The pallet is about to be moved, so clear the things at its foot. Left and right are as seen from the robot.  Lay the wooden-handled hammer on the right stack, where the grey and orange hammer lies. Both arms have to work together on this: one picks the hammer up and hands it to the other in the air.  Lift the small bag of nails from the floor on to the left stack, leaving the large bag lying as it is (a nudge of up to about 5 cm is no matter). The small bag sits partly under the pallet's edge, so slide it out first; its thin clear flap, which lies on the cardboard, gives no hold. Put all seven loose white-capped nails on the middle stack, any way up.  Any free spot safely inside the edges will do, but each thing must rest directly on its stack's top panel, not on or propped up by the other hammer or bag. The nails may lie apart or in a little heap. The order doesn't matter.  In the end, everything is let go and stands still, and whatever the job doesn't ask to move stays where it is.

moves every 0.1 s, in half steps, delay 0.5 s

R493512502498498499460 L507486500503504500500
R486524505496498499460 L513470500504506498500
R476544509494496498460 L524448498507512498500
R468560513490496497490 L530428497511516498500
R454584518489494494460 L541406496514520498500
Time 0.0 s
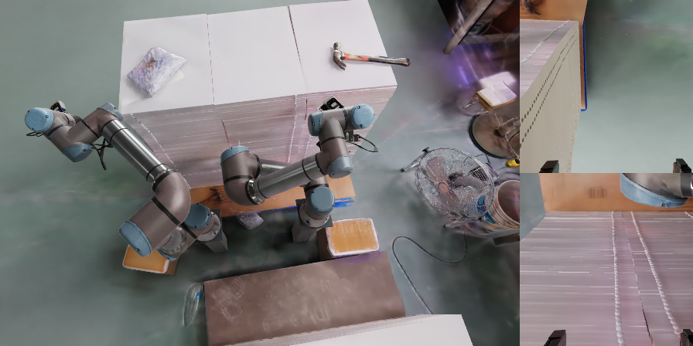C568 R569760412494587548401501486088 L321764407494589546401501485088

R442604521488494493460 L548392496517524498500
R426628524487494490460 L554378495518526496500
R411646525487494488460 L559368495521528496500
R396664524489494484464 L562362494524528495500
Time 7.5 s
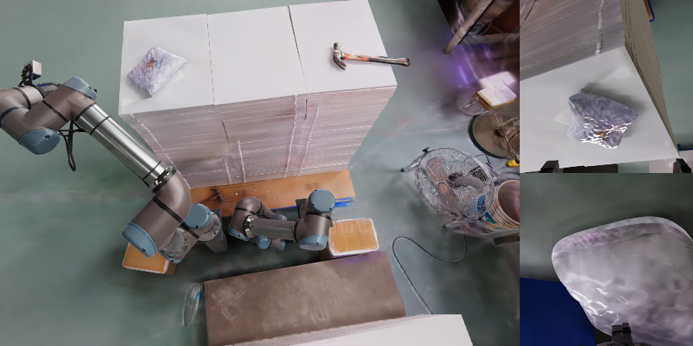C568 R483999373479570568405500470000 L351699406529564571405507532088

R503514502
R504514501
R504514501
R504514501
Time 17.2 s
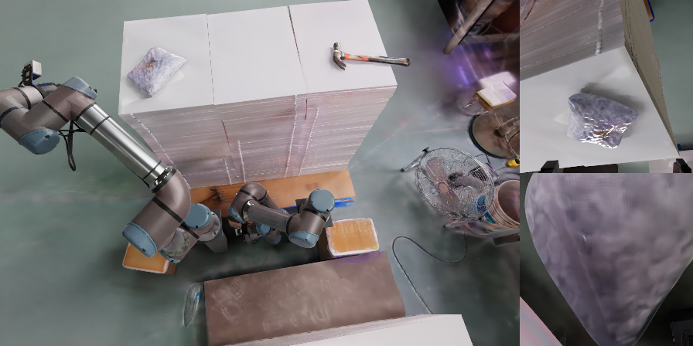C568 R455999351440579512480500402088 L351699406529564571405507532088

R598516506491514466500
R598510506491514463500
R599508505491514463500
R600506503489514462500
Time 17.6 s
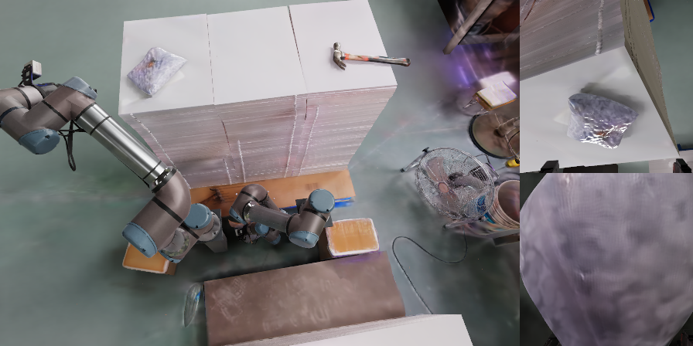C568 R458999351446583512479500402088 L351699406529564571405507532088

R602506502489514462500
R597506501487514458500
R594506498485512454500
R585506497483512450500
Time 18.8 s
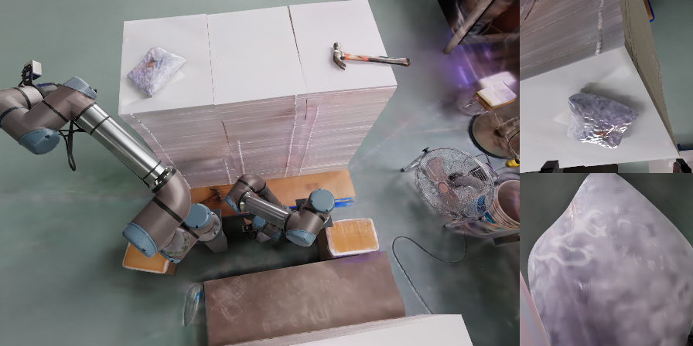C568 R489999352495600502465500406088 L351699406529564571405507532088

R526498499489504474500
R517500500493502482460
R512500501497502488460
R507500500498502493460
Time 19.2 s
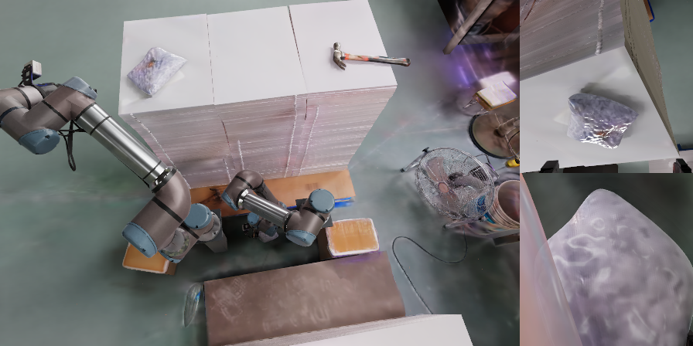C568 R495999351512599495463500407088 L351699406529564571405507532088

R504500501
R504500501500500497460
R506500499501500498460
R504488501501500498460
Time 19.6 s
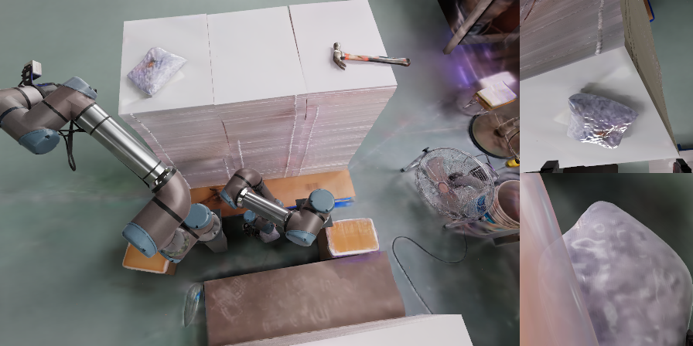C568 R499999351525596489461499408088 L351699406529564571405507532088

R504478501501500498460
R503458500
R500444500
R500424500500504500490
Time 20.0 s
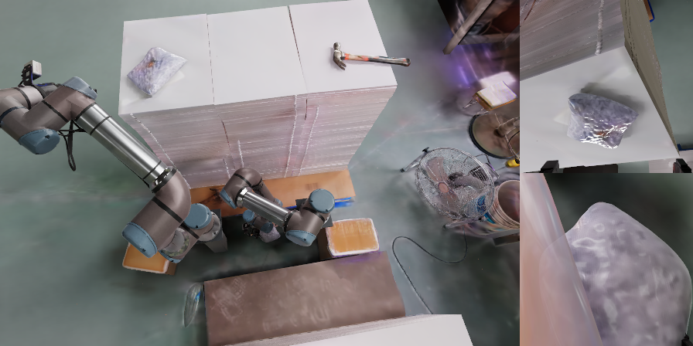C568 R499999351526596488461499408078 L351699406529564571405507532088

R500410500500508500490
R499394502500514497490
R498382503500520497490
R494378505500522497490
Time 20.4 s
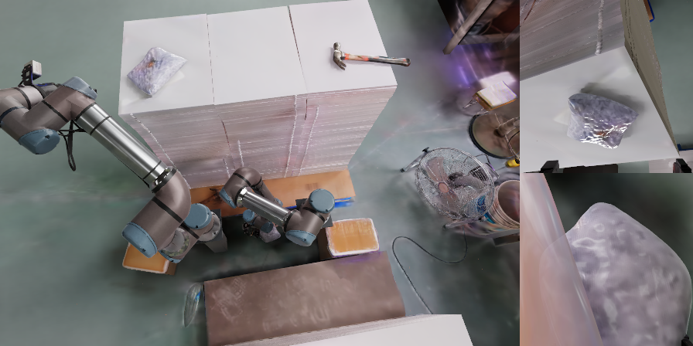C568 R499999351527596488461500408078 L351699406529564571405507532088

R494378505500524497490
R491386506500522497490
R491394506500522497490
R495422504498516499490
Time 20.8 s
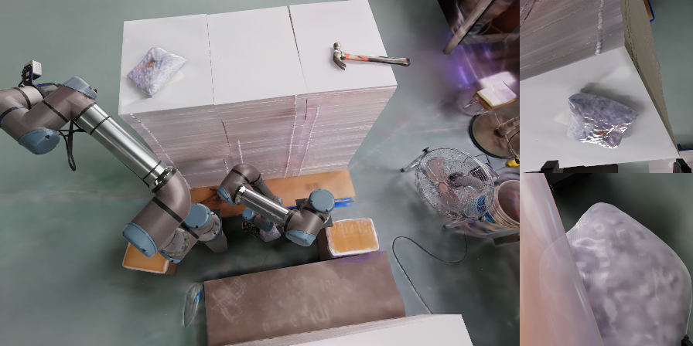C568 R499999351527596488459500409078 L351699406529564571405507532088

R498448503498512499490
R499470502498506499490
R500484500
R500492500
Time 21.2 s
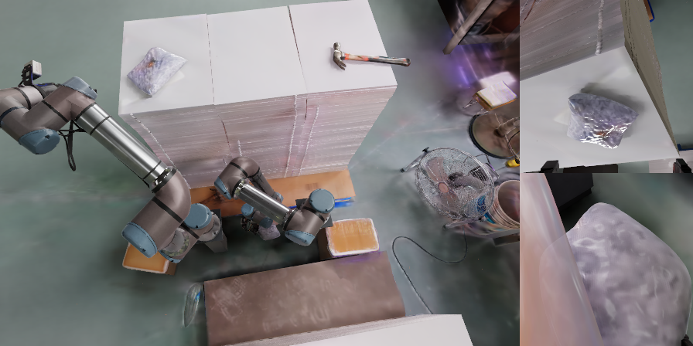C568 R498992352527595485450500413078 L351699406529564571405507532088

R503496500
hold
hold
hold
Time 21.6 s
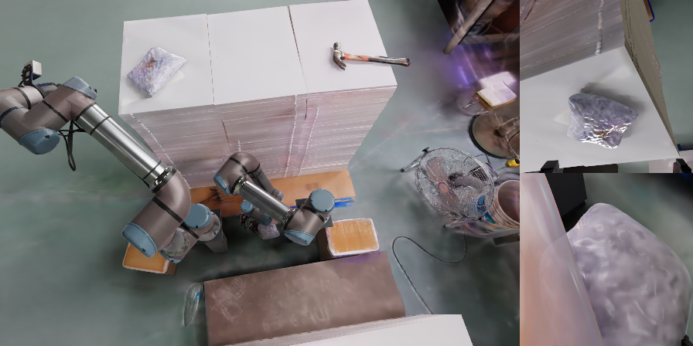C568 R497985352526595483446500416078 L351699406529564571405507532088

hold
hold
hold
R496476502500506500490
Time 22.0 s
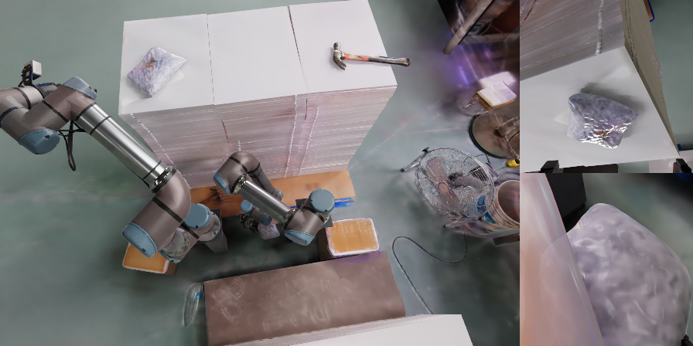C568 R497984352526595483446500416078 L351699406529564571405507532088

R492450504500512500490
R484414508500518500490
R479384512500524500490
R474356515498528499490
R470336517498532499490
R467322520498536499490
R464314521498538499490
R463310522500538500490
R462308524500540500490
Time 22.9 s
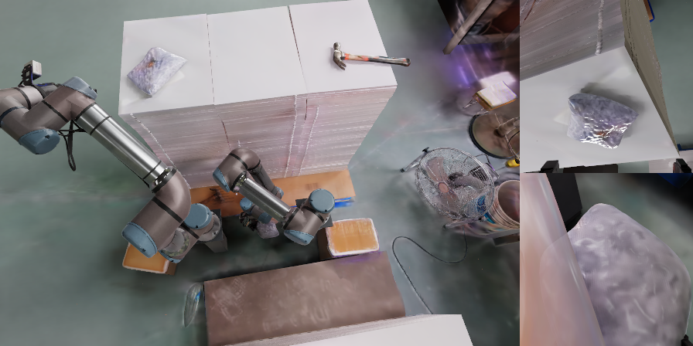C568 R496976353525595481440500420077 L351699406529564571405507532088

R462308524500540500490
R461308525500540500490
R459308524500540500490
R459308524500540500490
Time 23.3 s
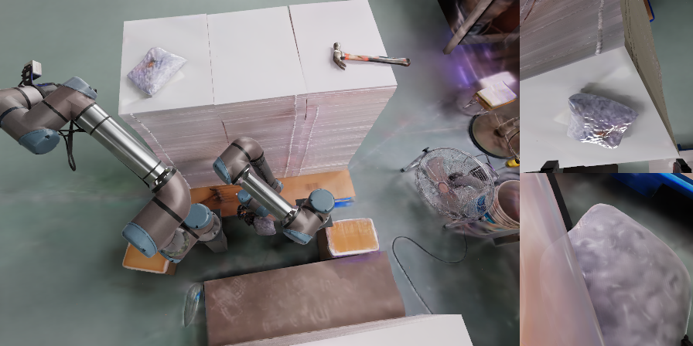C568 R492955356523595477429500429077 L351699406529564571405507532088

R459308524500540500490
R461308525500540500490
R461308525500540500490
R459306527500540500490
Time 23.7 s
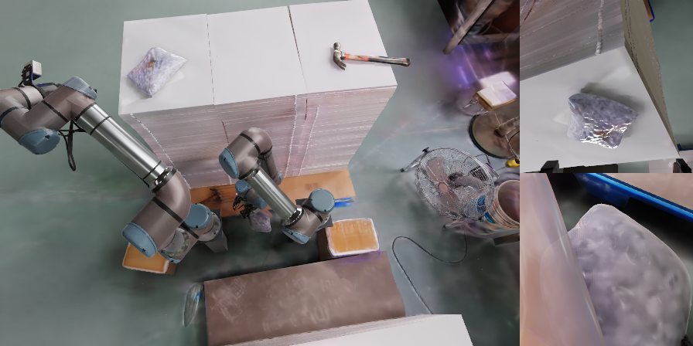C568 R487932359519595474419500442077 L351699406529564571405507532088

R459306527500540500490
R458306529500540500490
R458306529499542502490
R458304529499542502490
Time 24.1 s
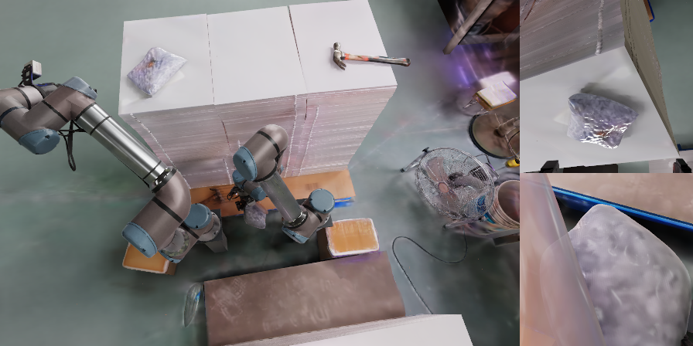C568 R482909362515595471410501456077 L351699406529564571405507532088

R460304530499542502490
R460304530500542500490
R460304530500540500490
R460304530500540500490
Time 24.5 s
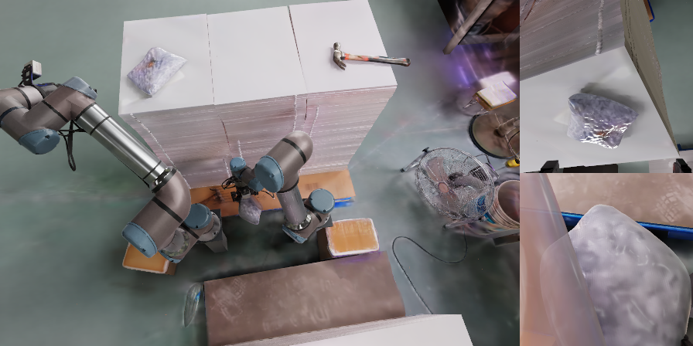C568 R477886366510595469404501472077 L351699406529564571405507532088

R461304531502540501490
R463304529502542501490
R463302532502542501490
R463302532502542501490
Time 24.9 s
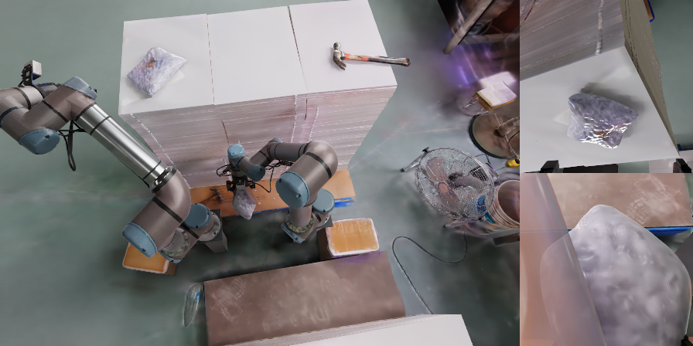C568 R472863369504595468401501489077 L351699406529564571405507532088

R462302534502542501490
R463304535500542500490
R462304537502542501490
R463306539502542501490
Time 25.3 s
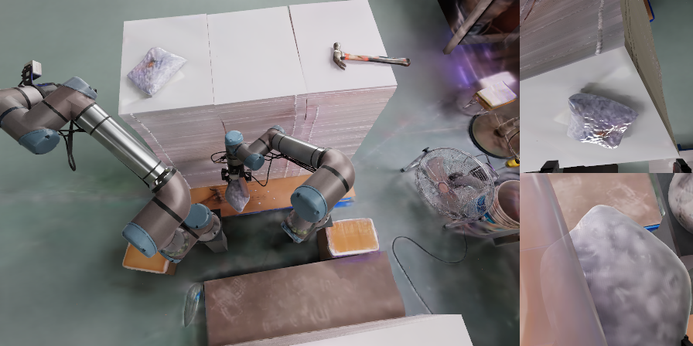C568 R468840373499595468400501506077 L351699406529564571405507532088

R463306542502542501490
R463306545502542501490
R463308549500542503490
R462310554500542503490
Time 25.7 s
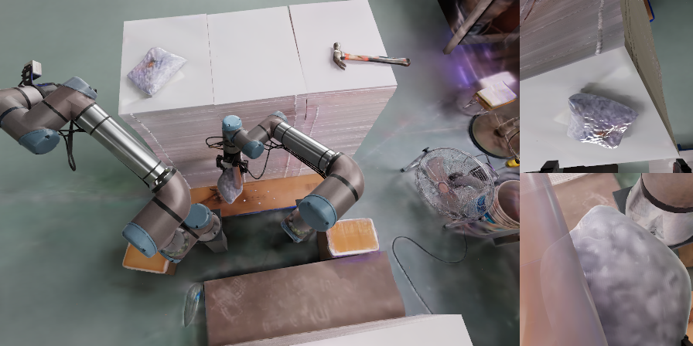C568 R463817377493595469403501523077 L351699406529564571405507532088

R460314563499542502490
R458318569499542502490
R456322577499542502490
R456324585498542503490
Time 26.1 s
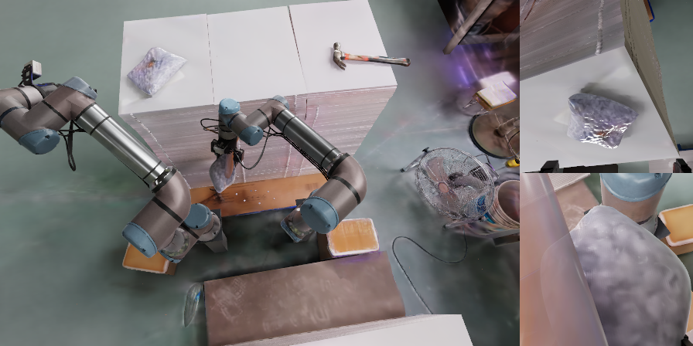C568 R459794383488595472408500540077 L351699406529564571405507532088

R456334592498542503490
R456342597499542504490
R458360599499540504490
R458374599499538504490
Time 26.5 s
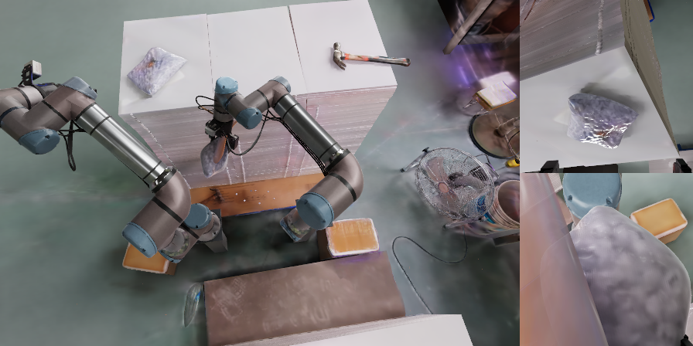C568 R455774389483595474416500554077 L351699406529564571405507532088

R462396594499536504490
R464412588498534503490
R473438565498526503490
R482460544499516502490
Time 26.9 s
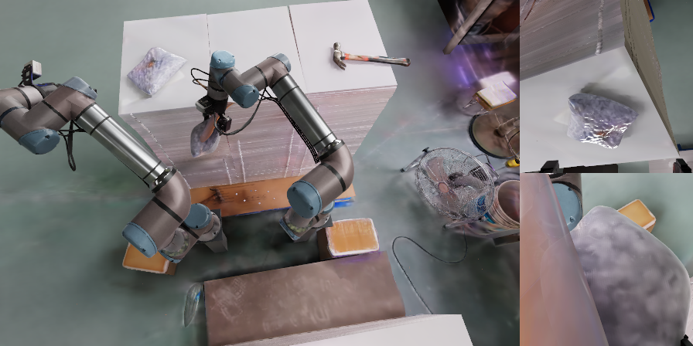C568 R449751401477595478428499569077 L351699406529564571405507532088

R489478524499510502490
R494490511
R496496505
hold
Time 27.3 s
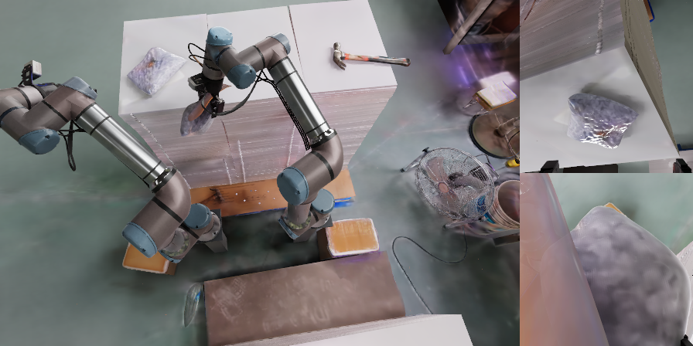C568 R444739411473594481438498578077 L351699406529564571405507532088

hold
hold
hold
hold
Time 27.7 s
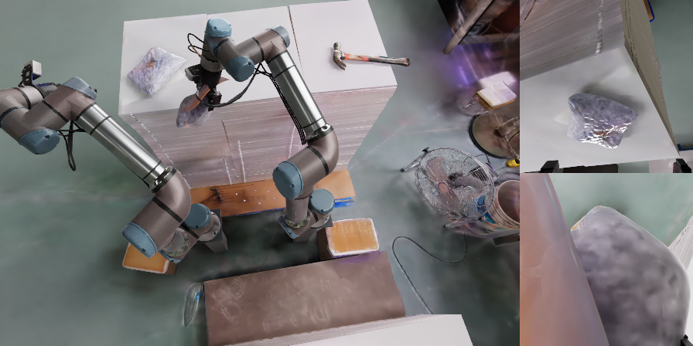C568 R443734416471594482444498583077 L351699406529564571405507532088

hold
R494490521500506500490
R489480544499514502490
R480472570499524502490
R472470589499534502490
R465476606499542502490
R462484617499550502490
R460498615499552502490
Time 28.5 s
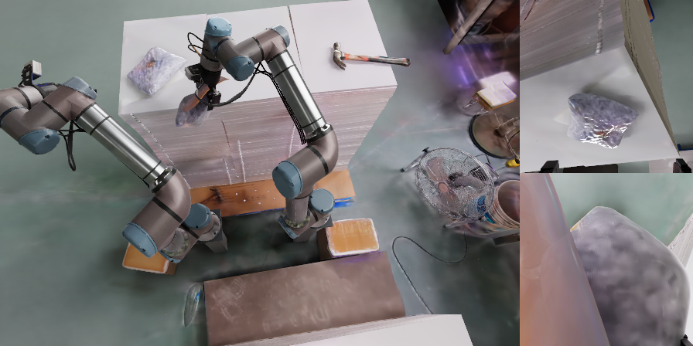C568 R442734417471594482444498583077 L351699406529564571405507532088

R461508611499554502490
R467522593497552500490
R471530578497550500490
R478542556497542500490
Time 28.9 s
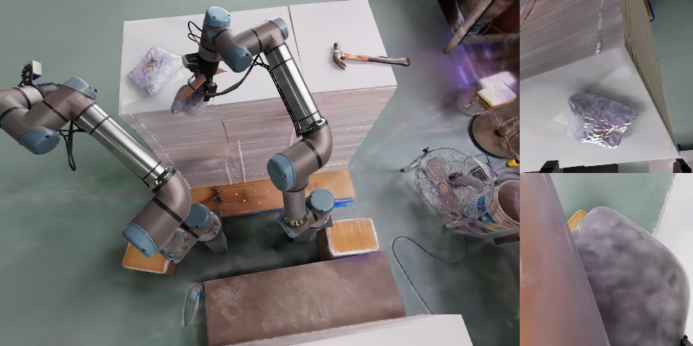C568 R439730427468594486456498590077 L351699406529564571405507532088

R484550541498534499490
R491558526498522499490
R496560512500514500490
R498554503500508500490
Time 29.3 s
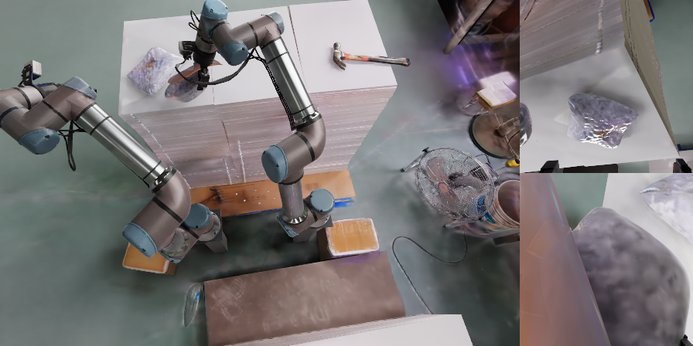C568 R434731440465593493476499597076 L351699406529564571405507532088

R498550499
R500536497
R500522497
R501512498500500500514
